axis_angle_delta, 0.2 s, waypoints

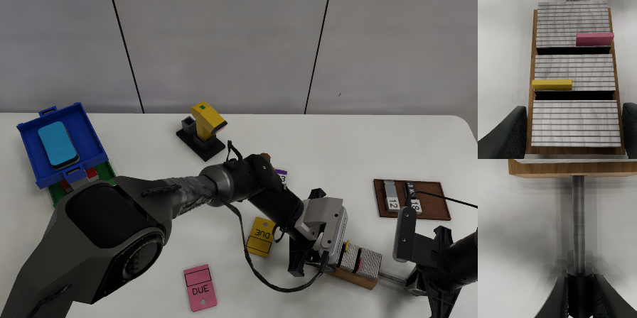R 213 -291 20, 7 16 -98, 93 -36 1, 13. L 270 -151 38, -26 -66 -71, -93 37 0, 56. Camera -2 20 688, 59 -1 -80, -2 -100 0

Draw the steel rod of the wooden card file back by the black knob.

right position: -0.8 -1.4 0.2; rotation: -0.32 0.62 -0.72 0.8; gripper: 0.0
left position: -0.1 0.2 0.0; rotation: 0.74 -0.56 0.37 0.4; gripper: 1.6
